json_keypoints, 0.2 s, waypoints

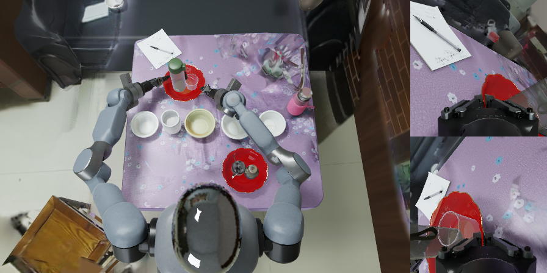R 674 18 49, 56 47 -68, -26 -69 -68, 5. L 742 180 47, 62 -66 -43, -25 -69 68, 6. Camera 14 2 1330, 31 0 -95, 0 -100 0
{"right": {"points": [606.9, -38.0, 131.2, 677.1, 26.6, 57.5, 670.8, 9.7, 40.7]}, "left": {"points": [668.4, 259.0, 98.9, 738.9, 171.2, 55.6, 745.5, 188.9, 38.0]}}

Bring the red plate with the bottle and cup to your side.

{"right": {"points": [600.3, -36.2, 168.9, 670.2, 26.5, 93.5, 665.0, 12.5, 79.7]}, "left": {"points": [660.8, 259.7, 136.1, 732.3, 173.6, 91.4, 737.6, 187.7, 77.4]}}
